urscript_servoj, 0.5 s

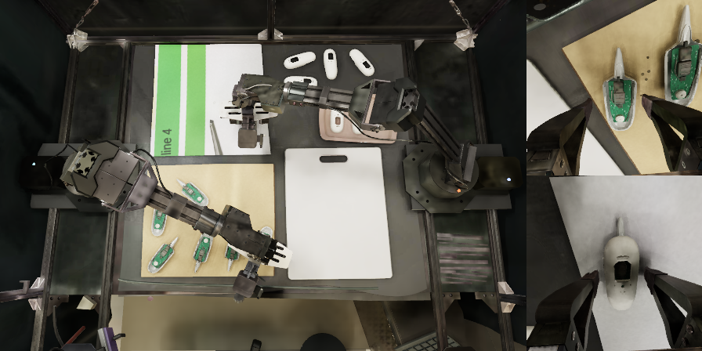R joints -18 46 -30 1 75 -107, 160 55 22, -1 0 -100, 0 100 0, 51. L joints -24 33 -9 1 65 85, -193 19 25, -1 -1 -100, 35 94 -1, 56. Camera -218 16 986, 22 0 -98, 0 -100 0
servoj([-0.3062, 0.7954, -0.5319, 0.0186, 1.3058, -1.8727]) # right
rq_move(57) # right
servoj([-0.4216, 0.5774, -0.1525, 0.0111, 1.1380, 1.4880]) # left
rq_move(37) # left

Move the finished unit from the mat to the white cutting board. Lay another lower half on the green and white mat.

servoj([-0.3062, 0.8009, -0.5355, 0.0186, 1.3073, -1.8730]) # right
rq_move(61) # right
servoj([-0.4204, 0.5795, -0.1409, 0.0123, 1.1369, 1.4953]) # left
rq_move(36) # left
